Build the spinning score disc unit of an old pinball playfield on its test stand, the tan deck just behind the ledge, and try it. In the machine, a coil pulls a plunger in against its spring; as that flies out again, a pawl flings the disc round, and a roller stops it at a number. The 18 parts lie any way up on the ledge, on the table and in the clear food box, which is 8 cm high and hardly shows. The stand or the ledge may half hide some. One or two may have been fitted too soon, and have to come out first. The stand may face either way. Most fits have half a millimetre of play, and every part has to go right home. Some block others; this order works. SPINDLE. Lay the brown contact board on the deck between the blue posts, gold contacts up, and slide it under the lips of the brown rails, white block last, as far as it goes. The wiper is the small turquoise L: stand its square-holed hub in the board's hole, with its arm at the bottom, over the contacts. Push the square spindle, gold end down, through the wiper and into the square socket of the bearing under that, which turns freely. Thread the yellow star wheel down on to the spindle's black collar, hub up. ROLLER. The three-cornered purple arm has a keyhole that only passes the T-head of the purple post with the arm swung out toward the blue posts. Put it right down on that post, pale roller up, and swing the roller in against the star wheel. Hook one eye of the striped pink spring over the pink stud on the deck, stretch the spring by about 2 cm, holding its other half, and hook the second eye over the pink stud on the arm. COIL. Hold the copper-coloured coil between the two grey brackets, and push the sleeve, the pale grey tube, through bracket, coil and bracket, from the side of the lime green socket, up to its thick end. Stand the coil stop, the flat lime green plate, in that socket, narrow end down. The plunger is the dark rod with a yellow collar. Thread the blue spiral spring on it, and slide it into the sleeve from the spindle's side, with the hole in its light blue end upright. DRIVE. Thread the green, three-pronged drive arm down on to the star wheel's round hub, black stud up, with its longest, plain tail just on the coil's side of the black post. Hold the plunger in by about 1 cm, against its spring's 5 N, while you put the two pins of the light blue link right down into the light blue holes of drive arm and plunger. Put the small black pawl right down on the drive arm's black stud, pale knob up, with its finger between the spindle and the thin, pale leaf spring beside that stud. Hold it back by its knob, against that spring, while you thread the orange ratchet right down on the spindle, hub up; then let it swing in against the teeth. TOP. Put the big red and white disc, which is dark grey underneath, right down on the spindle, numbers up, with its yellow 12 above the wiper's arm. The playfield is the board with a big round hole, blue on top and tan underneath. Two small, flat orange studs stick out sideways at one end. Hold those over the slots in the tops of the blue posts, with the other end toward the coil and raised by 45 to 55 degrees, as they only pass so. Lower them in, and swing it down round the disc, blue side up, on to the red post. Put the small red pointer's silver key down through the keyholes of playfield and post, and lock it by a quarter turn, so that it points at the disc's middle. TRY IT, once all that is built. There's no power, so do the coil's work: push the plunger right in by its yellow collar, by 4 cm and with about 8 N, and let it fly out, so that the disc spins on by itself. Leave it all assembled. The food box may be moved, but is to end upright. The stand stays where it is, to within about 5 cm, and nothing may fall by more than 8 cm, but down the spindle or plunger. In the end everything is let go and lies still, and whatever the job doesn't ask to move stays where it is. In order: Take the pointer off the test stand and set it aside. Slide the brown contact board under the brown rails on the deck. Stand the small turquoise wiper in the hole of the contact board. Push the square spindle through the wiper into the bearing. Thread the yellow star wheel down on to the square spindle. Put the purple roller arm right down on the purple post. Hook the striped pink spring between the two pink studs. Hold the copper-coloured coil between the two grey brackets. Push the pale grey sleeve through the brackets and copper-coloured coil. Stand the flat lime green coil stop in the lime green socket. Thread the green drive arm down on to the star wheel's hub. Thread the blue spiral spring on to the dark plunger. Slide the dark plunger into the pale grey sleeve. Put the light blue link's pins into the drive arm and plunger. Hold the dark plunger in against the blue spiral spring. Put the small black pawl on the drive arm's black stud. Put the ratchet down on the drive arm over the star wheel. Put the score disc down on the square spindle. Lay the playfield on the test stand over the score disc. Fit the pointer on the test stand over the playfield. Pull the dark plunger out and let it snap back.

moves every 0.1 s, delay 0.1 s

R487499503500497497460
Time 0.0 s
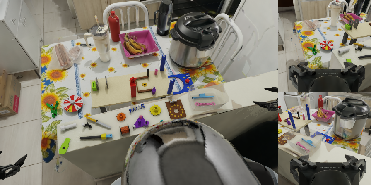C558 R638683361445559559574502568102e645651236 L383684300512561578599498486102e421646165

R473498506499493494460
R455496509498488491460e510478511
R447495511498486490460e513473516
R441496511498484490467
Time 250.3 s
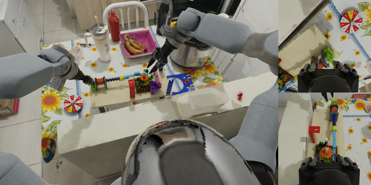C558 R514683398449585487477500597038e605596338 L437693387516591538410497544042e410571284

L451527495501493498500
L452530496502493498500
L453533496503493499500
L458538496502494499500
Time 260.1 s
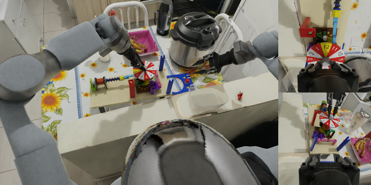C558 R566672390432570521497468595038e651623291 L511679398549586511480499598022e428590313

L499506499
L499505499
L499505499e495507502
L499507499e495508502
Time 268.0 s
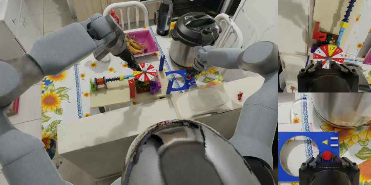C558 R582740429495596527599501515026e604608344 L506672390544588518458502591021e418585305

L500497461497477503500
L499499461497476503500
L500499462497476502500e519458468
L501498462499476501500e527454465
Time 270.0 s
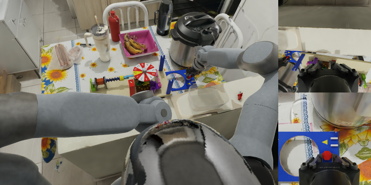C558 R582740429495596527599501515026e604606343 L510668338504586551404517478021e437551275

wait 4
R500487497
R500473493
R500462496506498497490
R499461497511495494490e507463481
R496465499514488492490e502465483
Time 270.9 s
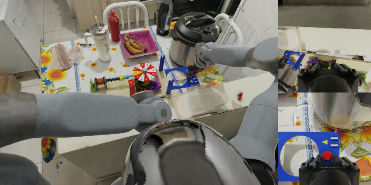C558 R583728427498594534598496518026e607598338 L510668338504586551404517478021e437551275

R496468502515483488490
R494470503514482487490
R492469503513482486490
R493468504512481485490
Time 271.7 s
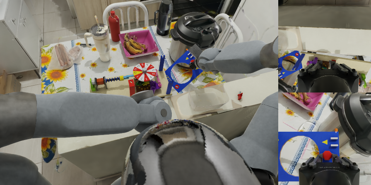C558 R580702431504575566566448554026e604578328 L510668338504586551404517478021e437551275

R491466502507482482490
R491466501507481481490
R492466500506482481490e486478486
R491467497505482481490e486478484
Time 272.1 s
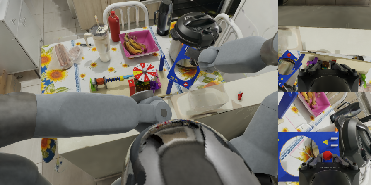C558 R577690431505567574539431561026e598570324 L510668338504586551404517478021e437551275

R491467496505482481490
R490468494504482480490
R489468492503482480490
R487468490502482480490
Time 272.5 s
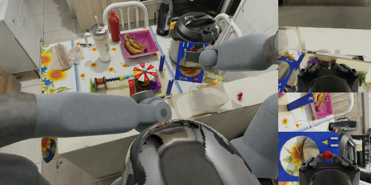C558 R573676429502561579497421561026e591560315 L510668338504586551404517478021e437551275

R488470487502482480490e485479475
R487472484502481481490e491482473
R487474482501482481490
R485478478500481481490
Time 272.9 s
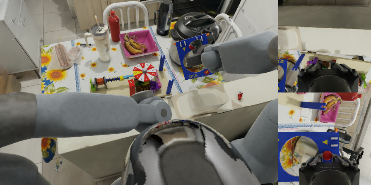C558 R568665422497559581460425553026e585552305 L510668338504586551404517478021e437551275

R485480476500481481490e498486469
R488485472500481482490e509490469
R486487472500480484490
R487493469499480484490
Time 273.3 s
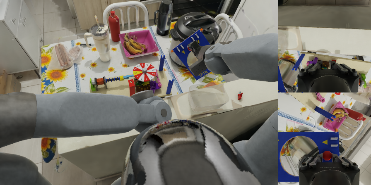C558 R562659412490560579429440536026e584547293 L510668338504586551404517478021e437551275

R489496468499480483490e509494471
R490500467499479484490e521498472
R489501467499478487490
R492505467498477488490
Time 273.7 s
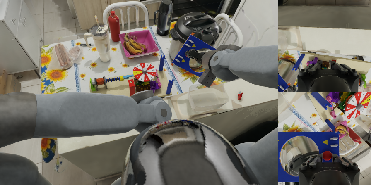C558 R558658398480564574409460511026e587545282 L510668338504586551404517478021e437551275

R495508468498478487490e518502479
R498510469498478489490e527505482
R496511469497476492490
R500512471495476494490
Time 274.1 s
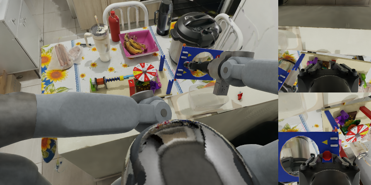C558 R556663385467570563406475478026e593546276 L510668338504586551404517478021e437551275

R502512474493477495490
R503500491495496502490e516505495
R501489505496515508490e510503490
R495483507495520512490
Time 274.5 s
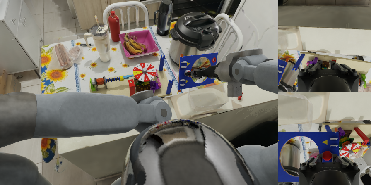C558 R557664380461574555408471474026e597547273 L510668338504586551404517478021e437551275

R493483506494519514490
R494482508495519515490
R495481510495519515490
R497488506497510508490e504502495
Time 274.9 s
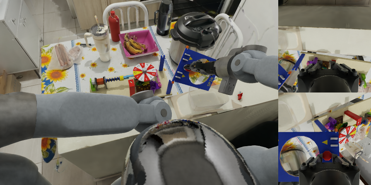C558 R554657382462571559414450505026e598547270 L510668338504586551404517478021e437551275

R499494503e506502498
R498498501
R499499501
hold
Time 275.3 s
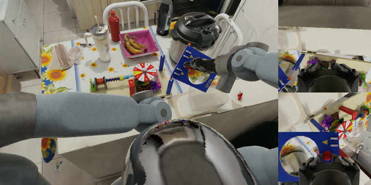C558 R554656383462571559414449507026e599547269 L510668338504586551404517478021e437551275

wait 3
R497492504497508508490
R494485507494516515490
R493481508494518517490
R493481507494517517490e505502494
R492481506493516518490e509504495
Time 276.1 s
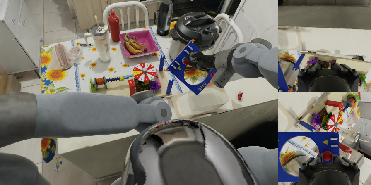C558 R552650386461568562433433532026e599547267 L510668338504586551404517478021e437551275

R490480507493516519490
R489481507493515519490
R489482506492515519490
R489482505492514520490
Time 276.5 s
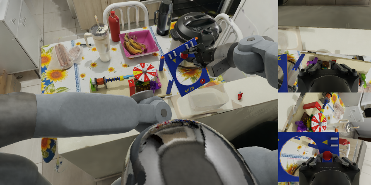C558 R548644388457565563460424551026e602548266 L510668338504586551404517478021e437551275

R488482505492514520490e516508498
R486484503491514520490e519509500
R483484501490512521490
R482487499489511521490
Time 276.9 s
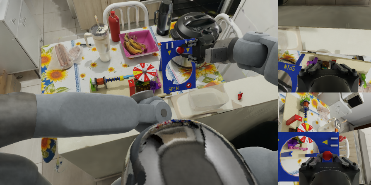C558 R542638389451561563495426567026e607551266 L510668338504586551404517478021e437551275

R483489498489511521490
R482493495489511520490
R481497493488510520490
R480501489487508521490e523515506
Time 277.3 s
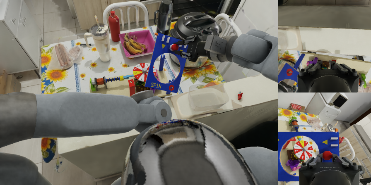C558 R535634387443555561530445578026e614555268 L510668338504586551404517478021e437551275

R482504488486508521490e526518508
R483508487485508521490
R484509487485507520490
R487513486483506520490
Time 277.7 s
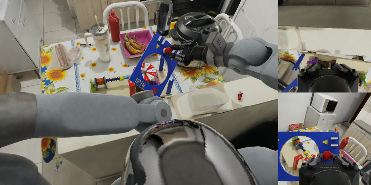C558 R528635383435550557552474581026e622561271 L510668338504586551404517478021e437551275

R489514486483506520490
R491515485482505520490
R491516485481504519490e524526511
R492516486480503519490e524527512
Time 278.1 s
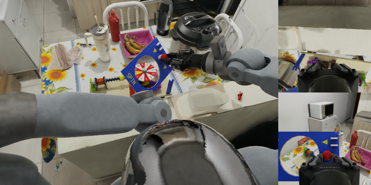C558 R525639378427545552560506580026e629567274 L510668338504586551404517478021e437551275

R492516486480503519490
R494516487480503518490
R495517486479502518490
R495517487479501517490
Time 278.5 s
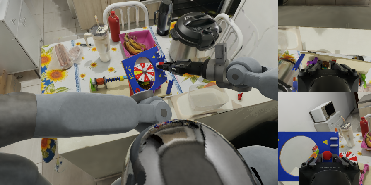C558 R522646372417538541556548568026e637578280 L510668338504586551404517478021e437551275

R497516489479501517490
R498515489478500516490
R498516489477499516490
R499516490477498515490e511527515
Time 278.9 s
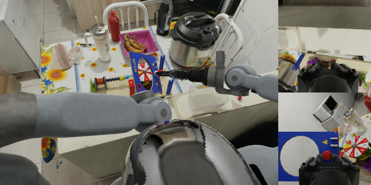C558 R521652367410530530542577548026e642587285 L510668338504586551404517478021e437551275

R500516491477497514490
R499513492477497514490
R499513492477496513490
R499515492478494512490
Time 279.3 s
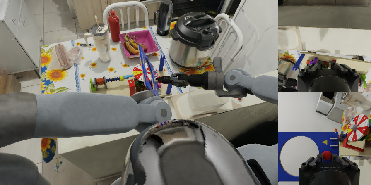C558 R520658363404522516525595520026e644596293 L510668338504586551404517478021e437551275

R499516493479493511490
R489532495488496506490e486505541
R478547496496499502490e480505548
R476549491
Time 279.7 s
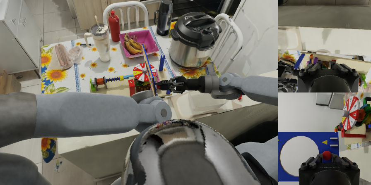C558 R516670361401515508515599504026e640602305 L510668338504586551404517478021e437551275

R480540492
R486526495
R490518496
R495507498
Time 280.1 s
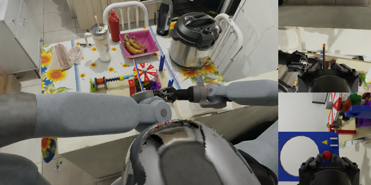C558 R511682359401515507515599503026e635605316 L510668338504586551404517478021e437551275

R498502498e501505500
Re503504498
hold
hold
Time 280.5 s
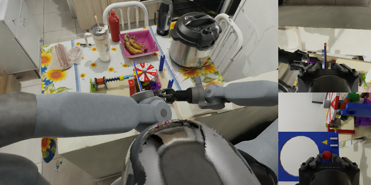C558 R510683359401515507515599503026e635606317 L510668338504586551404517478021e437551275

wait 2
L501512508
L501524515
L500524513
L500516509e497515526
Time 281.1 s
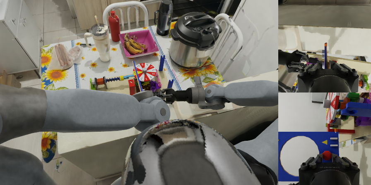C558 R510682359401515507515599503026e635606318 L510674342504586551404517478021e439553281

L501511508e493517525
L502512505
L502506504
L501504503
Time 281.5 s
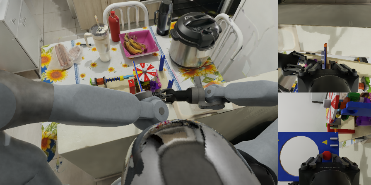C558 R510682359401515507515599503026e635606318 L510678344504586551404517478021e438557287

L501502502501501500480e495508510
L501502501501501501480e495508509
L501502498499500500488
L501501499499500500494
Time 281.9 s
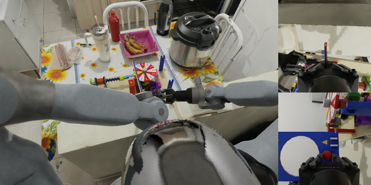C558 R510683358401515506515599503026e635606318 L510678345504586551404517479008e437559290

L501501499500500500493
L501501499500500500493
hold
hold
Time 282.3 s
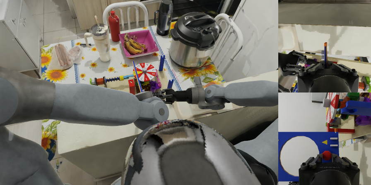C558 R510683358401515506515599503026e635606317 L510678345503586551404517479008e437559290

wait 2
R500499501500500500514
R500499501500500500513
R500499501500500500512
hold
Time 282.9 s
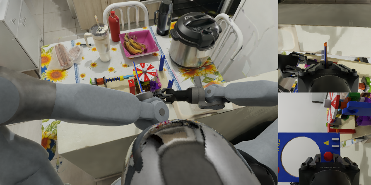C558 R510682359401515506515599503036e635606317 L510679344504586551404517479008e437559290

R500502500 L499499501
R500502500 L499498502
R500502500 L500498502
R505501499 L500499502
R510500498 L500499502
R519498499 L500499501
